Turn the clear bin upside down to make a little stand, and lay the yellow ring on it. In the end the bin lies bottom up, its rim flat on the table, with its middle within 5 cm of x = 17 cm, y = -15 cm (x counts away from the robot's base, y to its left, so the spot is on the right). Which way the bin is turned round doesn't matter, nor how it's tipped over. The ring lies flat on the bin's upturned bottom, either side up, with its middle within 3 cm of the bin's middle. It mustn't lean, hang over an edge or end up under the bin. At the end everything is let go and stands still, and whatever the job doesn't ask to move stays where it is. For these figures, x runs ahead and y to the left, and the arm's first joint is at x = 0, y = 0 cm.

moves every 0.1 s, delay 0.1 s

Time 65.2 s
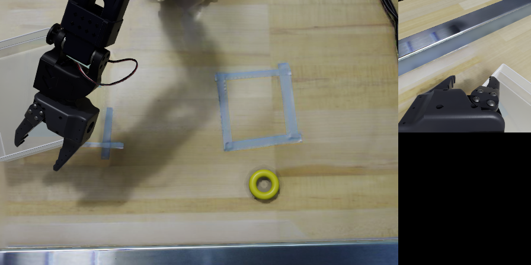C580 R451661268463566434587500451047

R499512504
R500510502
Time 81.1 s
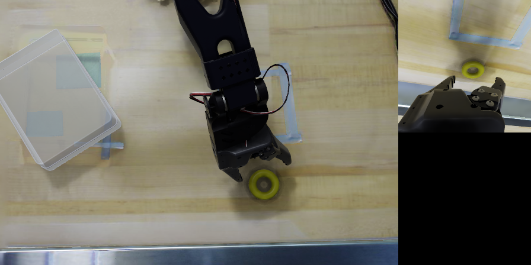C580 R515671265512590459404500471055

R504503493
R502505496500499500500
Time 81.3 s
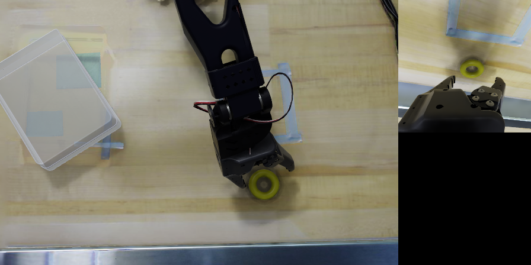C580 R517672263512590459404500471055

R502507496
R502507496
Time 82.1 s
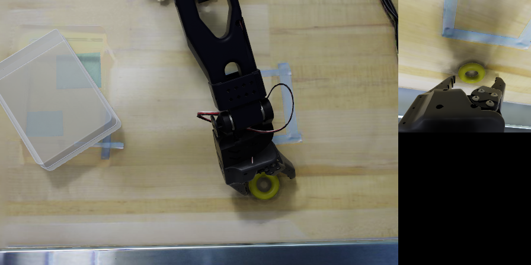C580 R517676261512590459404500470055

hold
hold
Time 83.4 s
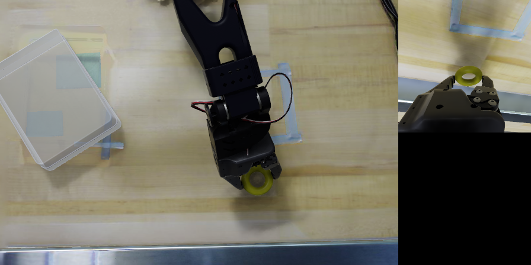C580 R515668263511591459404500473037

R488486502499504500490
R495495501
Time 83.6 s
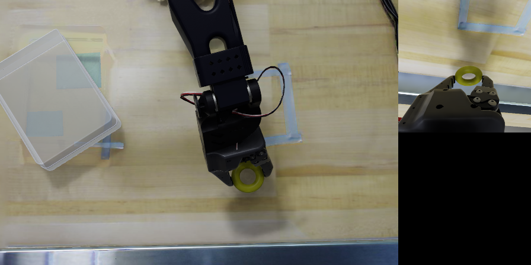C580 R512664263510590458403500477037

R497499501
R497499500
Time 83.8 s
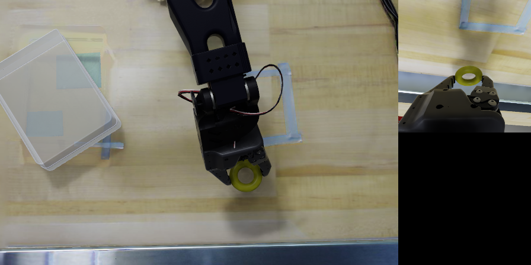C580 R511664263510590458403500477037

R497499500
R497499500
R498499500
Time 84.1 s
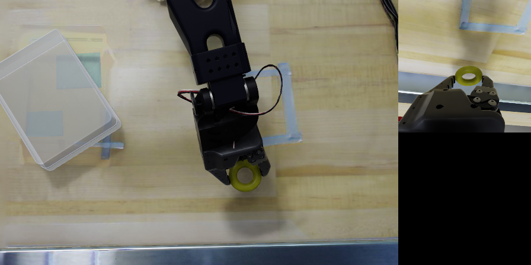C580 R511664263510590458403500478037

hold
hold
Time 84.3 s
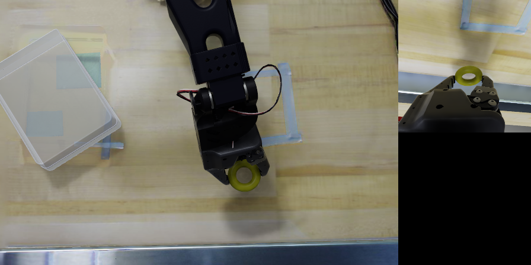C580 R511663263509590458402500478037

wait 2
R487498505500504500490
R475495511500508500490
R470496514500511500490
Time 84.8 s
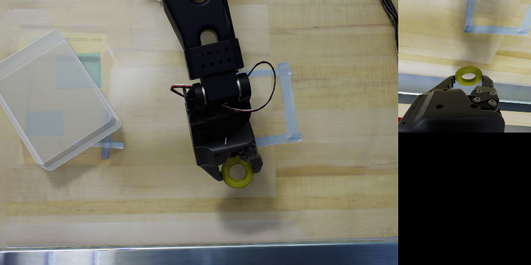C580 R507663265507591459402500483037

R471496514500511500490
R471496514500511500490
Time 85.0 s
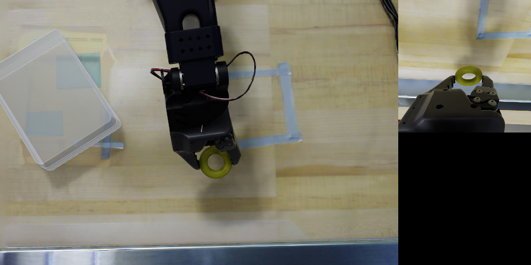C580 R500662268504591459400500491037

R471496514500512500490
R471497514500513500490
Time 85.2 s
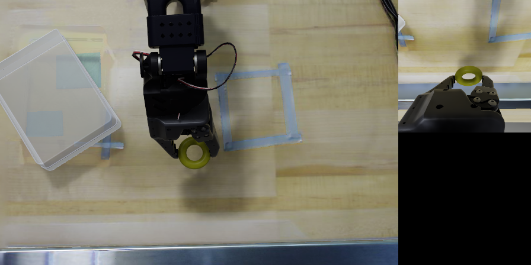C580 R494661271500591459400500500037

R471496513499513500490
R470497514500514500490
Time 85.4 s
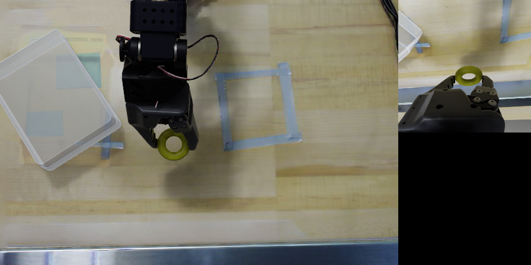C580 R488660273496591458401500510037

R471498513500514500490
R471499514500515500490
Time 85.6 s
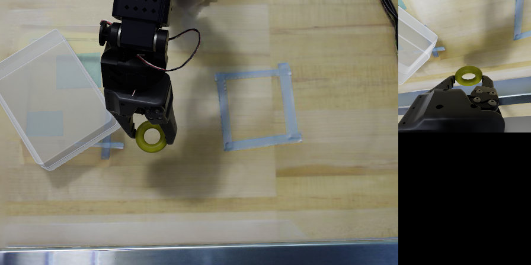C580 R480659276490590458403500524037

R470500515501515500490
R470500515501515500490
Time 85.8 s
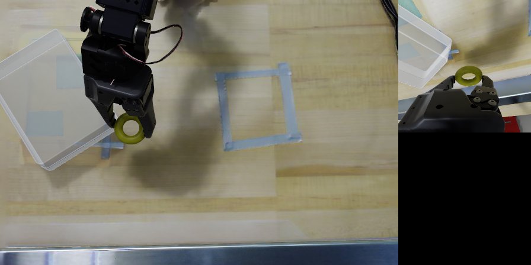C580 R475658278487590459405500532037

R471501514500515500490
R471501514500516500490
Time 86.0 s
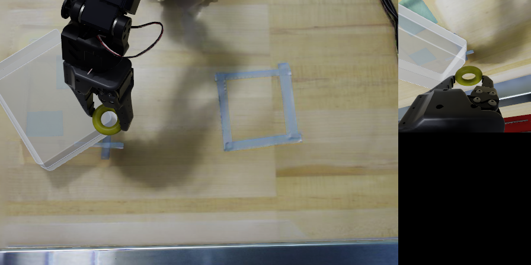C580 R467658282481591462411500546037

R471501514500515500490
R483501508500509500490
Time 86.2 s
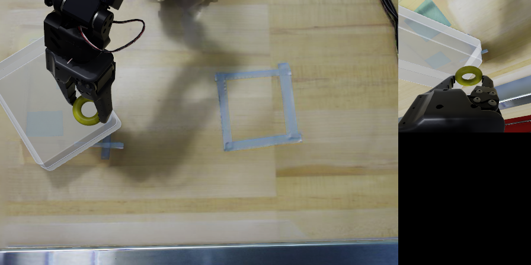C580 R462659285478591464415500553037

R486502506500507500490
R483503507500508500490
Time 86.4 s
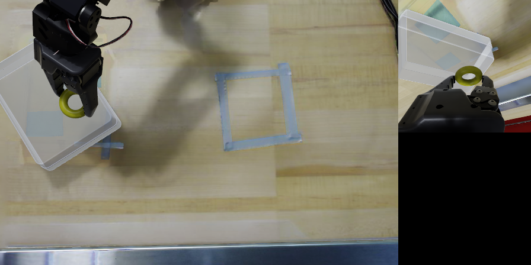C580 R459659287476591466419500559037

R482502507500509500490
R488500503499505501490
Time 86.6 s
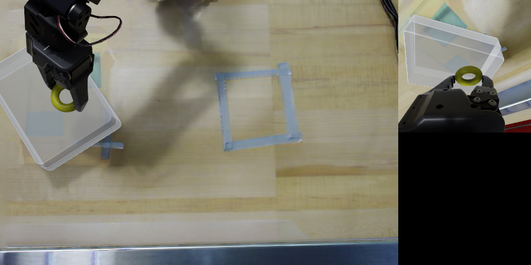C580 R455660289474591469424500565037

R490503502499504501490
R492505501499503501490
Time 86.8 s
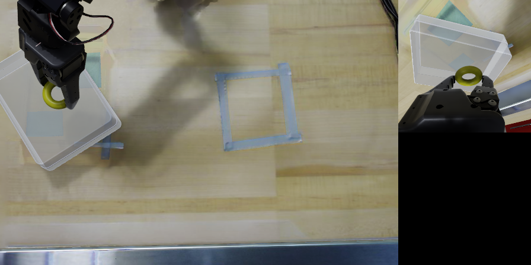C580 R453660290472591469426500567037

R494506501500502500490
R494506501500502500490
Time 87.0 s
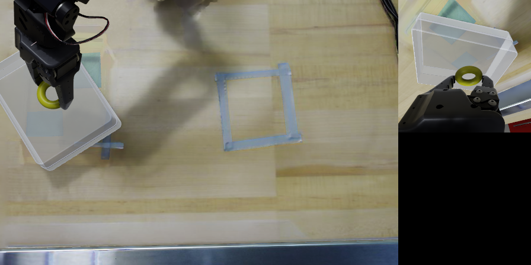C580 R452660290471591469427500568037

R494506502500502500490
R494506502500502500490
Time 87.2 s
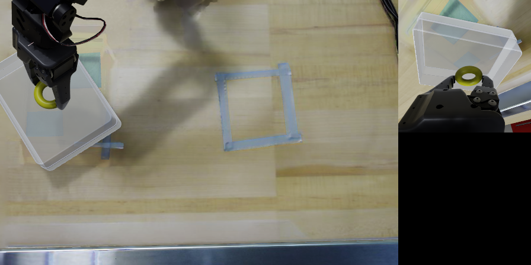C580 R450661290470591470428500570037

R495506502500502500490
R498505502
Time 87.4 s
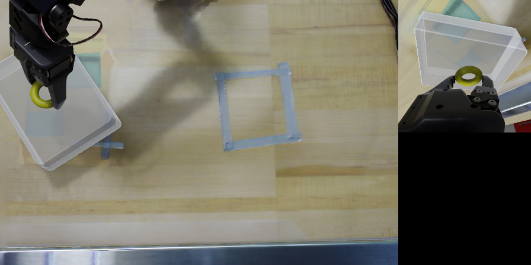C580 R449662291469590470430500571037

R500503500
R500503500
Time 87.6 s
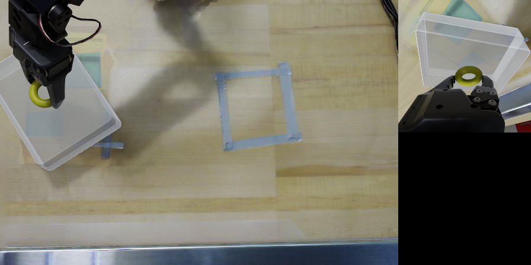C580 R449662291469590470430500572037

R500502500
hold
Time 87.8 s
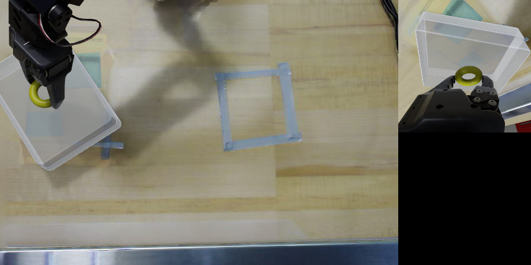C580 R449662291469590470430500572037

hold
hold
hold
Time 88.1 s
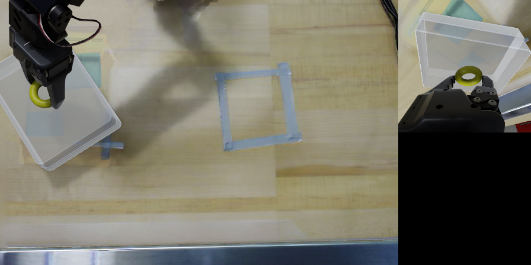C580 R449663291469590470430500572037

hold
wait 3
R500500499500500500516
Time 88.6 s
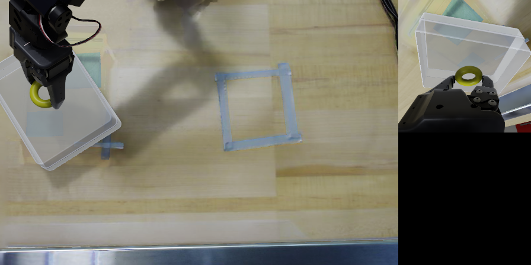C580 R449663291469590470430500571037

R500500500500500499516
R500500500500500500513
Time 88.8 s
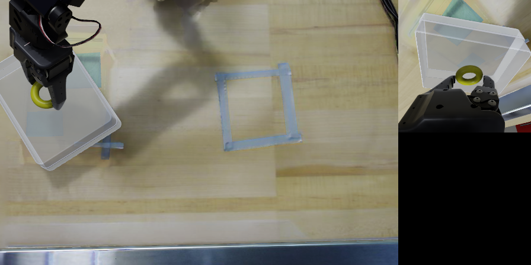C580 R449663291470591471430500571049

hold
hold
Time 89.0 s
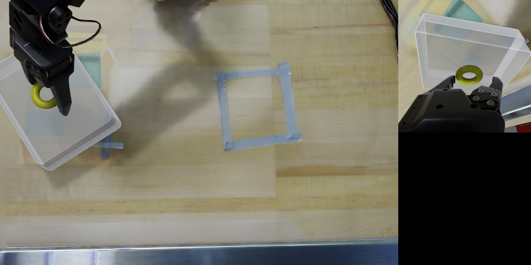C580 R449663291470591471430500571051

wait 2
R502490502
R504481505
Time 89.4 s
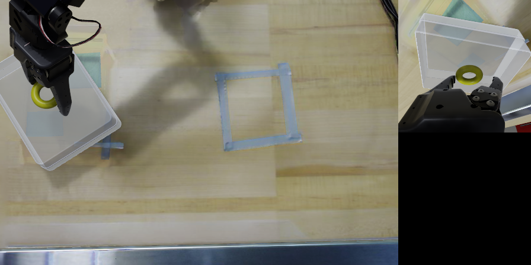C580 R449663291471591471430500571051

R508479507
R512481508499498501500
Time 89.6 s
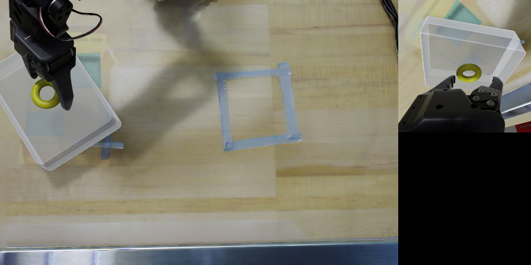C580 R450659292470591471430500572051

R516484510500497500500
R519487511501496500500
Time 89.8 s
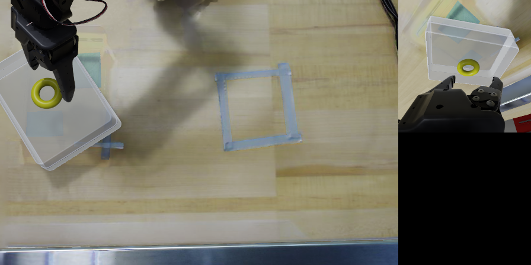C580 R452655294469590470430500571051

R512492506
R505498501
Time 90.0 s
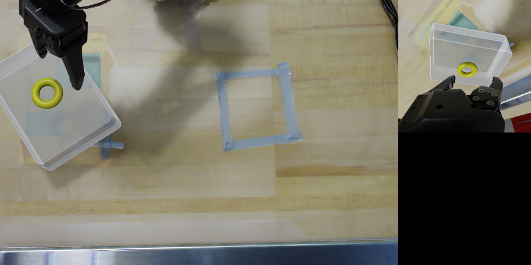C580 R455653296470590469429500570051

R502501500
R502500500
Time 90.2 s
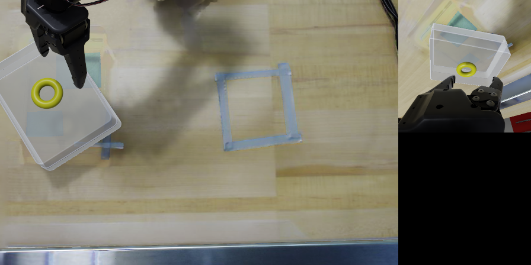C580 R455652296470590469429500570051

hold
R502500500
hold
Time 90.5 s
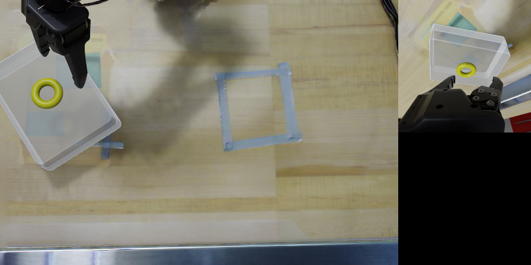C580 R456652296470590469428500570051

hold
hold
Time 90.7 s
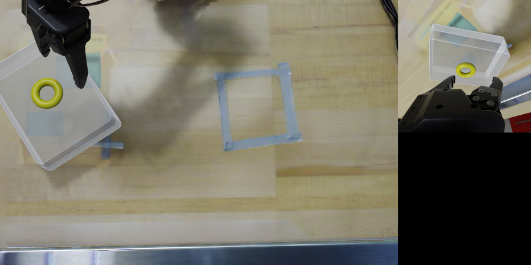C580 R456652296470590469428500569051

hold
hold
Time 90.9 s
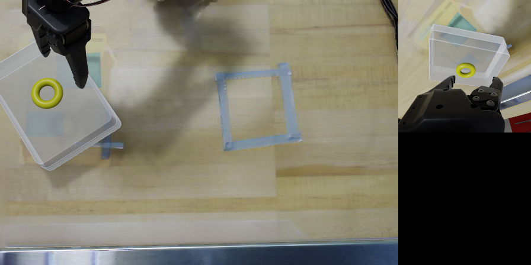C580 R456652296470590469428500569051

hold
hold
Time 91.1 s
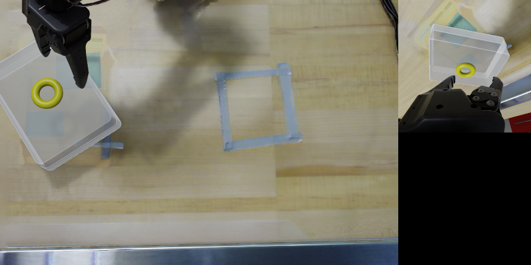C580 R456652296470590469428500569051

hold
hold
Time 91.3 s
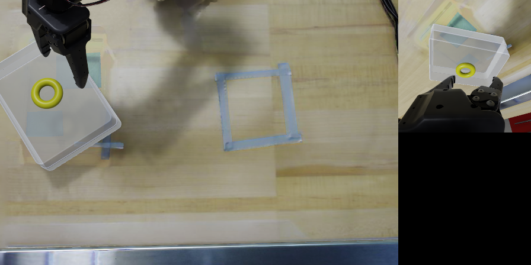C580 R456652296470590469428500569051

hold
hold
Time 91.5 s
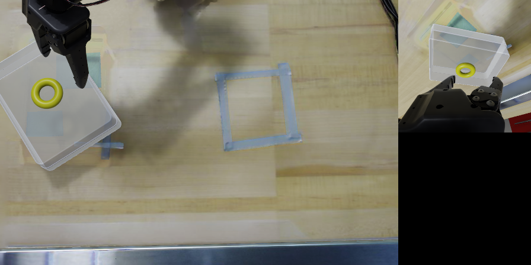C580 R456652296470590469428500569051

hold
hold
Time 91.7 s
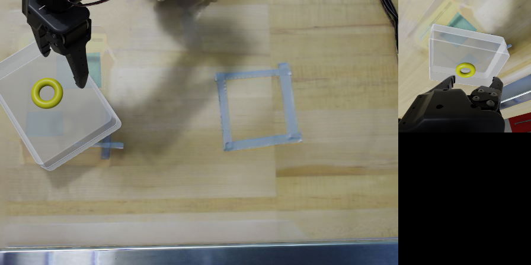C580 R456652296470590469428500569051

done
